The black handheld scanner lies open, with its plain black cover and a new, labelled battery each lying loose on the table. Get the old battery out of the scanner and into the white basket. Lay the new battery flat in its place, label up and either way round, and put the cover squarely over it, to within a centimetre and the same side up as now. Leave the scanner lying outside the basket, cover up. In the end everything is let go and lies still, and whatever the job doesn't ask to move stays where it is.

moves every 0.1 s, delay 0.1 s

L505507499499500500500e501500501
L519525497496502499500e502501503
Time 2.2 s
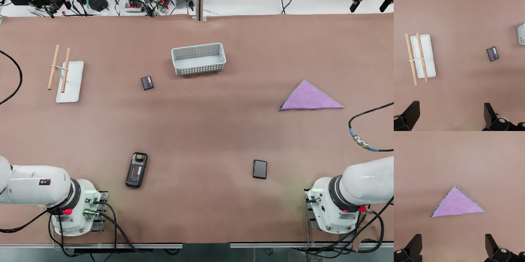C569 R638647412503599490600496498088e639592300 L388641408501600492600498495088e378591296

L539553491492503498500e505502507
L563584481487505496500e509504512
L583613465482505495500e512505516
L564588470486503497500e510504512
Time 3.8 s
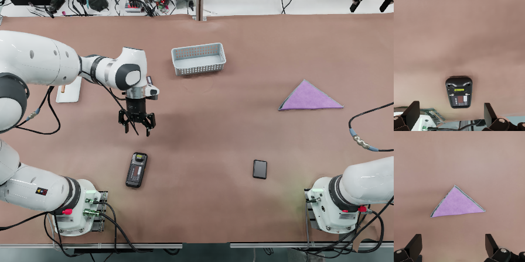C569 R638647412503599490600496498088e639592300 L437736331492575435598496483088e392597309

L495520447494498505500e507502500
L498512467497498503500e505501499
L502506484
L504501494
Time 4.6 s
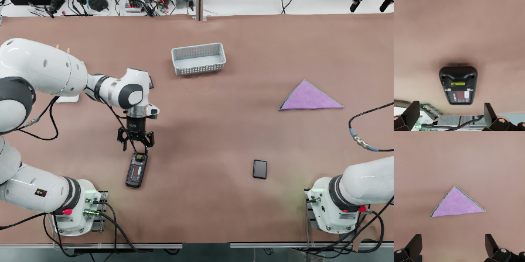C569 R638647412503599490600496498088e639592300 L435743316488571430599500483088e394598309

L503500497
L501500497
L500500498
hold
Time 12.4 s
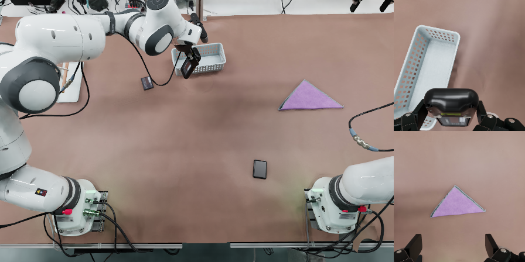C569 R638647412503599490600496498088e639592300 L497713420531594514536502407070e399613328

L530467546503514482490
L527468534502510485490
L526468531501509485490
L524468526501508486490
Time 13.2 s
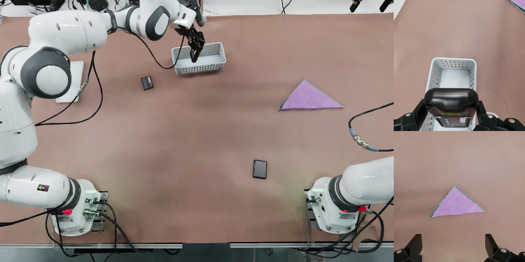C569 R638647412503599490600496498088e639592300 L503712439547587512521502402070e397627340

L517469512500505490490
L517467509499505491490
L517466508499505491490
L517466508500504491490
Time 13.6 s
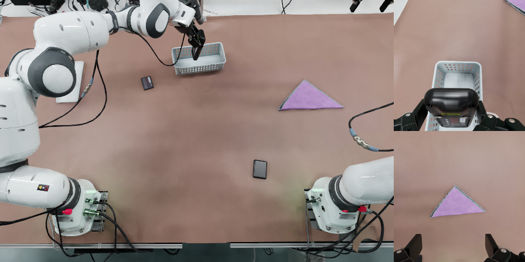C569 R638647412503599490600496498088e639592300 L503713442549586511520501402070e397631343

L517466509500504491490
L516467505500504492490
L515466502500504492490
L515465500500503493490
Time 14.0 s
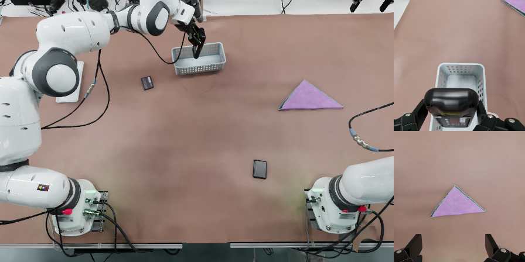C569 R638647412503599490600496498088e639592300 L504713445551585511518501402070e398634344

L515464499500503493490
L514464498500503493490
L514464498500503493490
L511469498499502494490
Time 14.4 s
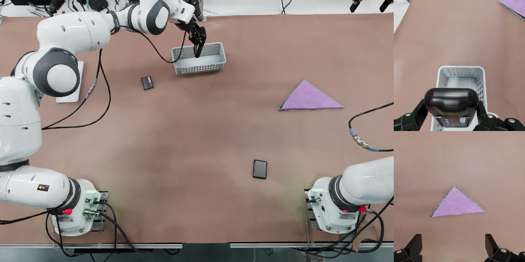C569 R638647412503599490600496498088e639592300 L506711445553584510517501402070e398635344

L505480499499501497490
L499490499
L497498499
L497501498
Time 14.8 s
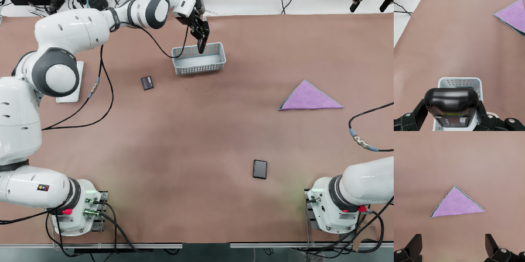C569 R638647412503599490600496498088e639592300 L508704445557582509516500401070e398634344

L498501497
L499501497
L499501497
L499501497
L499501497
L499500498
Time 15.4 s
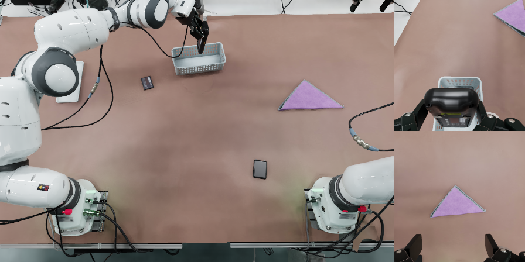C569 R638647412503599490600496498088e639592300 L508705445557582509516499401070e398634344

L499500499
hold
hold
L498500501
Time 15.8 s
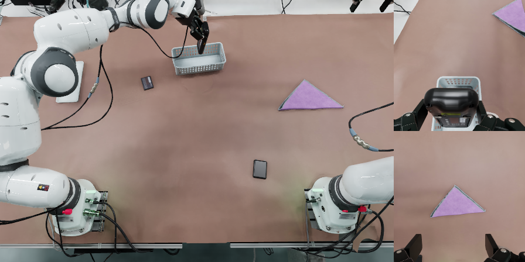C569 R638647412503599490600496498088e639592300 L508704444556582508516499401070e398634344

hold
hold
hold
hold
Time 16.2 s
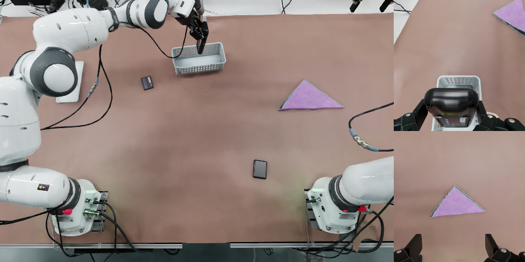C569 R638647412503599490600496498088e639592300 L507704444556582508516499401070e398633344

hold
L501507500501500498490
L501514500501500496490
L499524498501501494490
L498532497502502492490
L497537496502502489490
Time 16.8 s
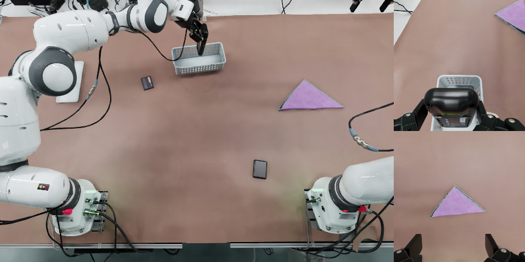C569 R638647412503599490600496498088e639592300 L507708444558581510517500401070e396634344

L497540497502502487490
L496538497502502485490
L496534498502502485490
L499521500502502488490
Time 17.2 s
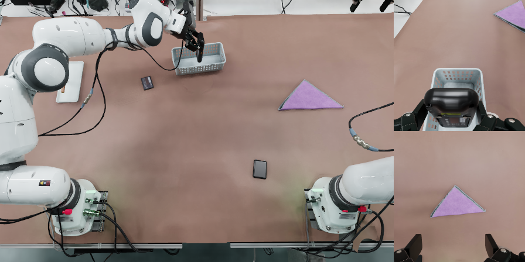C569 R638647412503599490600496498088e639592300 L504720443566574511516500401070e390636347

L500514501502502488490
L501509501502502487490
L503505501502502488490
L501506501502502487490
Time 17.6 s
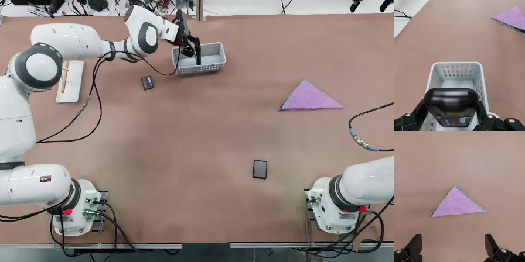C569 R638647412503599490600496498088e639592300 L501726442573567512515500401070e382642350

L500506502502501487490
L501504502502501487490
L500502502502501487490
L500500502502501486490
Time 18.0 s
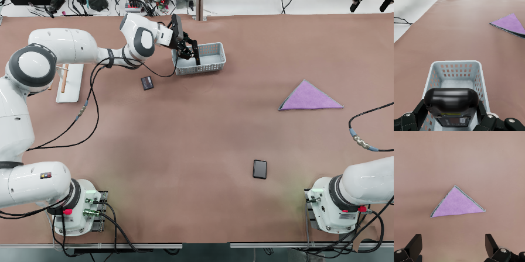C569 R638647412503599490600496498088e639592300 L499729441578561512514501401070e375648352

L500498502502500487490
L500497502501500487490
L501497502501500488490
L503496503501500490490
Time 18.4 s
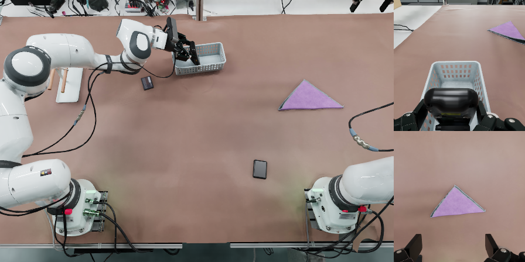C569 R638647412503599490600496498088e639592300 L497730441583554512514500401070e369653353

L504495503501500492490
L506496503501500494490
L506496502501500495490
L506496502501500495490
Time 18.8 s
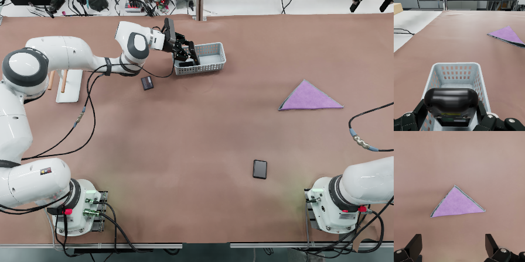C569 R638647412503599490600496498088e639592300 L496730441585552512514500401070e367655354

L506497502501500495490
L505498502501500496490
L503500503501500497490
L501501503
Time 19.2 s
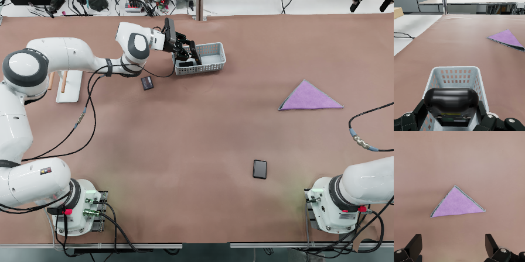C569 R638647412503599490600496498088e639592300 L498729441586549512514500401070e366657354

L500500503
L500499503
L501499503
L501499502
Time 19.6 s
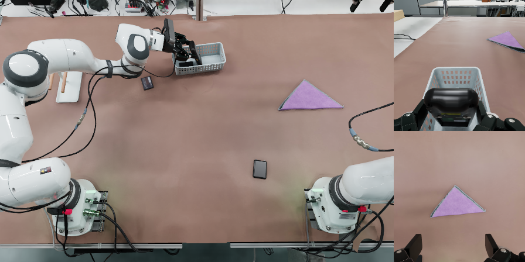C569 R638647412503599490600496498088e639592300 L497729442587548513514500401070e366658354

hold
L502501500
L502502499
L502502499
L501502499
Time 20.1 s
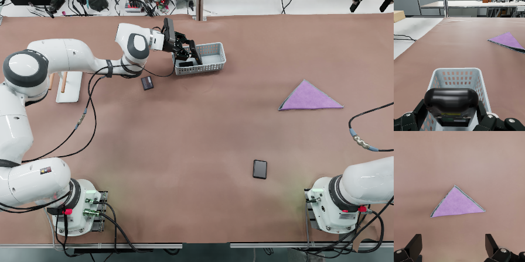C569 R638647412503599490600496498088e639592300 L498728442587548513514501401070e366658354

hold
L499502500
L499502500
L499502500
L499493500
L499484499
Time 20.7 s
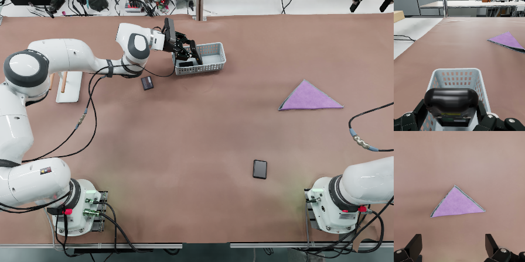C569 R638647412503599490600496498088e639592300 L498728442587548513514501401070e367658354

L501471498499498503490
L503459495498497506490
L504456493497495509490
L504458490497494511490
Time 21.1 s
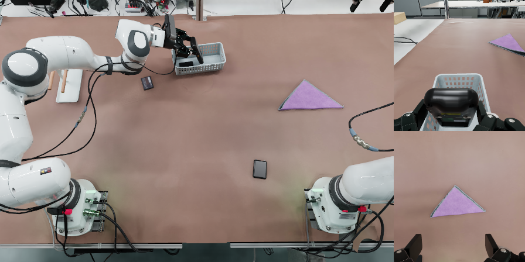C569 R638647412503599490600496498088e639592300 L499722443587548514515501401070e368654353

L502466485497493514490
L499472482497491515490
L497474474495488519490
L496473468495485521490
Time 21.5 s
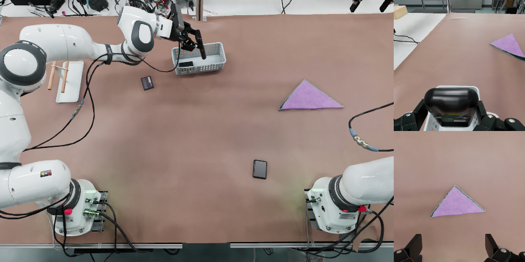C569 R638647412503599490600496498088e639592300 L505710439579559516519500402070e377637348

L494479461494483524490
L491482458494481525490
L487490457493480525490
L484495459492480524490
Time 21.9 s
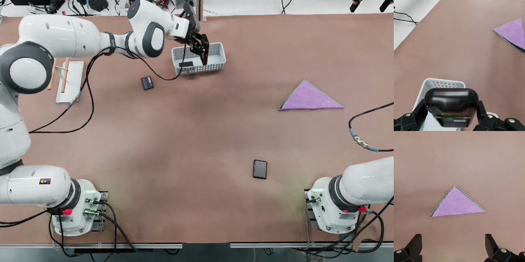C569 R638647412503599490600496498088e639592300 L509707428564574519529500404070e390621338

L481501463492480523490
L480506467491480522490
L480510470490480521490
L481512472490481521490
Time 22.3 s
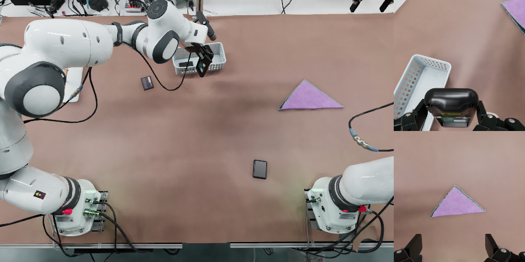C569 R638647412503599490600496498088e639592300 L510708414541589519544499410070e404611323

L482511475489481520490
L485510477489481519490
L485511480488481518490
L487514482488482518490
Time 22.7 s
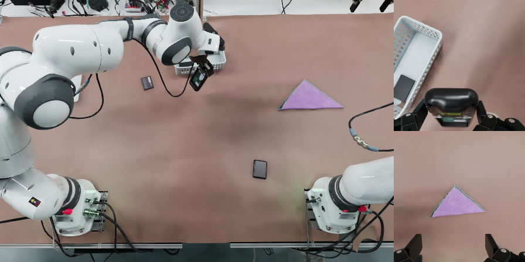C569 R638647412503599490600496498088e639592300 L507713401518598511558499418070e410610318

L488519483487482518490
L489523484486482517490
L488525484485482516490
L488526483485482516490
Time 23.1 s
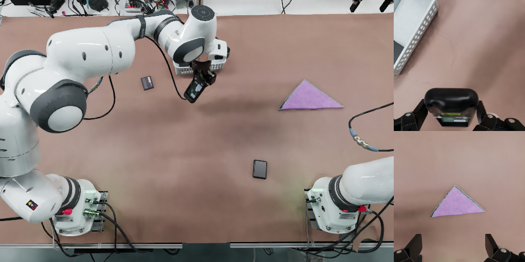C569 R638647412503599490600496498088e639592300 L504719391498600497570500428070e416615319

L486526481484482515490
L487526477482481514490
L487525474481481512490
L487525473481481511490
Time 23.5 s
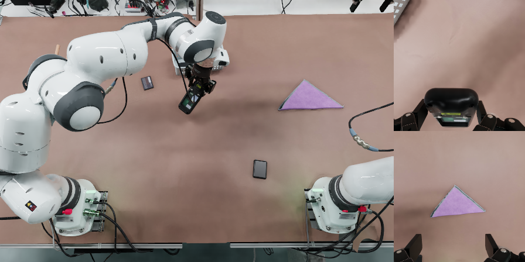C569 R638647412503599490600496498088e639592300 L498727382482596479579502439070e422624323

L486524473481482510490
L486523472481483509490
L486522473482484507490
L485521474483484506490
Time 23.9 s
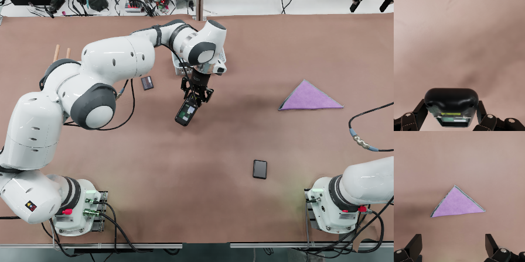C569 R638647412503599490600496498088e639592300 L494736372475588460587502451070e425632327

L485520477484485506490
L485518478484485505490
L488519480485486504490
L490521481486487503490
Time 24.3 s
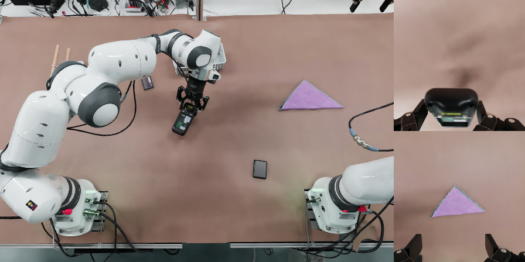C569 R638647412503599490600496498088e639592300 L488745363475578443592502461070e425639331

L492521485488488503490
L495521487490490502490
L498518491492491501490
L500514495494492501490
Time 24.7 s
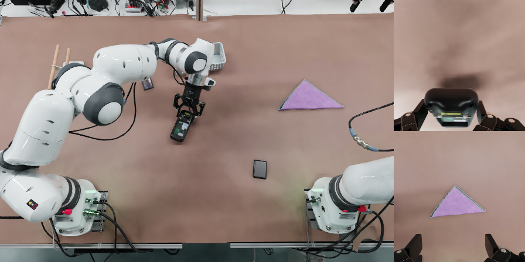C569 R638647412503599490600496498088e639592300 L485753359475572436594501466070e425644334

L503510498495493500490
L504506500496493499490
L505502501497493499490
L504502501497494499490
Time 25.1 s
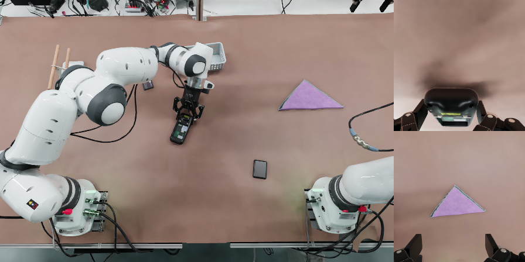C569 R638647412503599490600496498088e639592300 L485756358476571434594501467070e425647334

L504502501497494499490
L504502501497494499490
L504502501497494499519
L504502501498494499519
L503502501498495500519
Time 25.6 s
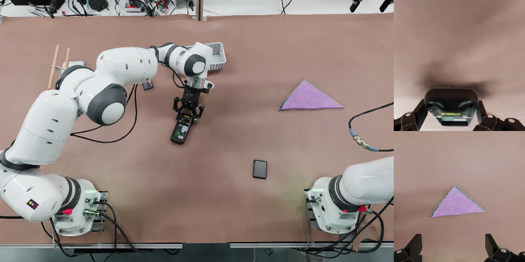C569 R638647412503599490600496498088e639592300 L485756358477570433595501468073e425647335

L502501501499496500512
L501500501
L501498500
L501497499
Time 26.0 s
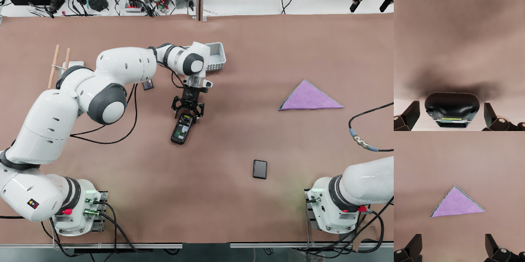C569 R638647412503599490600496498088e639592300 L486757359480569431596500473088e425649336

L501497499
L499498499
L498499500
L498499500
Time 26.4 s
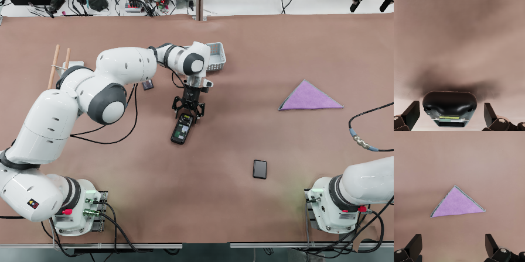C569 R638647412503599490600496498088e639592300 L486756359480570431596500473088e424648336

L498490500
L498481500
L494469504504497499500
L490459508508495498500
L478463516511492497500
L467471522514490497500
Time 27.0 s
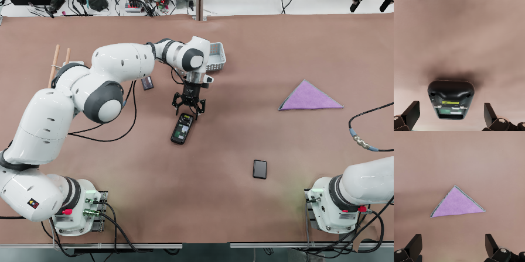C569 R638647412503599490600496498088e639592300 L487750362483573434597500475088e423643335

L458482524514488498478
L453490525514488499478
L453495525515488499479
L456496524515488499500
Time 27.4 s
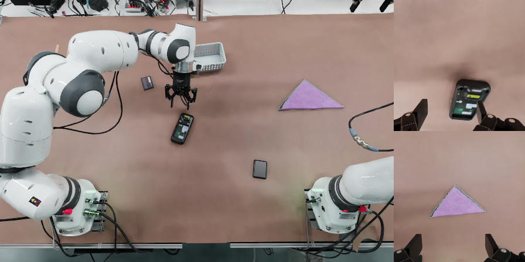C569 R638647412503599490600496498088e639592300 L477744374494583445599500488066e414627332

L457496524515488499500
L458494524515489500500
L458494525516489500500
L458494526516489501500
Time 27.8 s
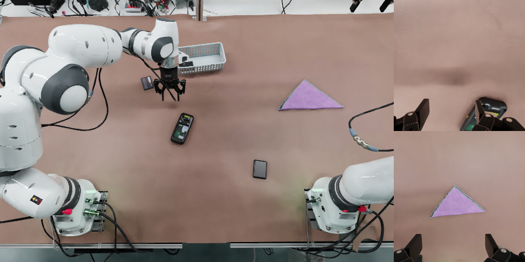C569 R638647412503599490600496498088e639592300 L467744384500591458600500500066e408619329

L458494526516489501500
L457494527516489502500
L456494528516490503500
L455494528516490504500
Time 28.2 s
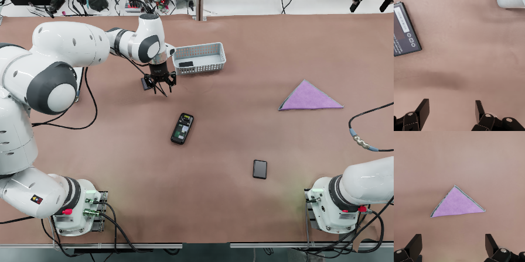C569 R638647412503599490600496498088e639592300 L458743394505596472599499514066e404613326

L454495529516490505500
L455495528516491505500
L465496518512494505500
L469498515511496505500
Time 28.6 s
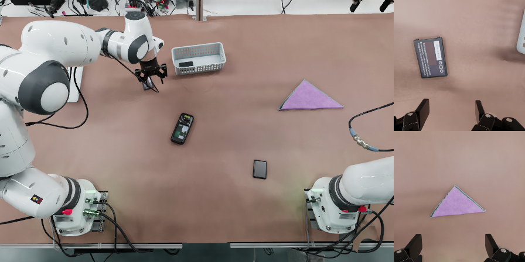C569 R638647412503599490600496498088e639592300 L447743404505599486597499525066e401610324

L472499513510496505500
L473500513510497505500
L475500511508497504500
L479502507507499504500
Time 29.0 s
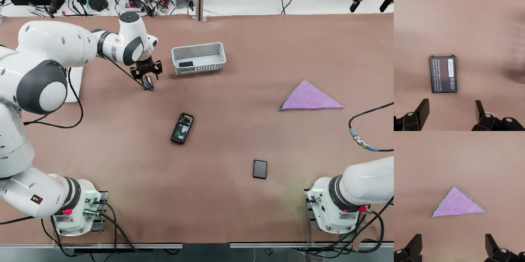C569 R638647412503599490600496498088e639592300 L442744409504600494595498531066e401610324

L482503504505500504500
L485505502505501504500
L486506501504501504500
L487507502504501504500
